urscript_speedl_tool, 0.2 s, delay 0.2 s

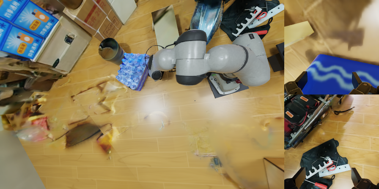R 753 621 679, -17 87 47, 96 3 29, 88. L -214 1107 302, -27 88 39, -38 28 -88, 88. Camera 1209, -27 96 3, 96 27 0

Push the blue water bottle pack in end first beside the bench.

speedl(in_tool([0.000, 0.000, 0.000, 0.00, 0.00, 0.00]), a=5) # right
rq_move(0) # right
speedl(in_tool([0.040, 0.093, -0.059, -0.22, 0.09, 0.48]), a=5) # left
rq_move(1) # left
